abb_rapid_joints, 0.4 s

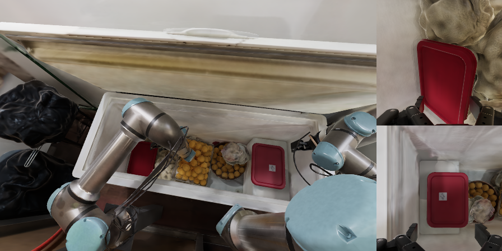R joints 50 -78 124 -134 -91 -38, 427 -486 660, -4 1 -100, 2 100 1, 88. L joints 59 -10 94 -131 -64 -234, 437 326 235, -32 68 -66, 9 -67 -74, 74. Camera 182 -47 1456, 36 12 -92, 15 -99 -7
T_ROB_R: MoveAbsJ [50.2,-78.1,124.1,-134.0,-91.3,-38.5], vmax, fine, tool0;
T_ROB_R: g_MoveTo 87.6;
T_ROB_L: MoveAbsJ [59.4,-9.7,94.5,-131.3,-64.5,-234.0], vmax, fine, tool0;
T_ROB_L: g_MoveTo 74.0;

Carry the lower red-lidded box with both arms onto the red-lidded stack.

T_ROB_L: MoveAbsJ [59.3,-5.3,91.0,-130.4,-63.6,-235.9], vmax, fine, tool0;
T_ROB_L: g_MoveTo 73.6;
